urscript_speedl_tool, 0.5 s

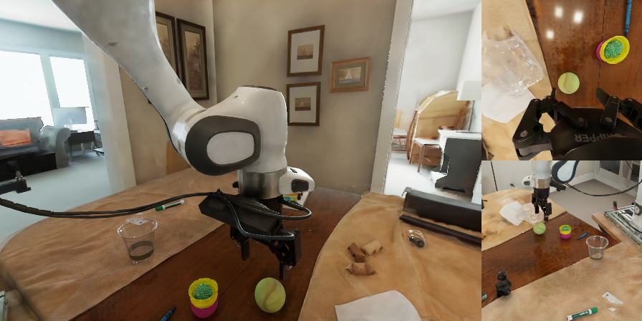R 41 334 395, 3 100 1, -78 2 62, 87. Camera 435, 0 27 96, 100 1 0

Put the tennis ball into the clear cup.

speedl(in_tool([-0.014, -0.016, 0.013, -0.01, 0.00, 0.02]), a=5)
rq_move(9)
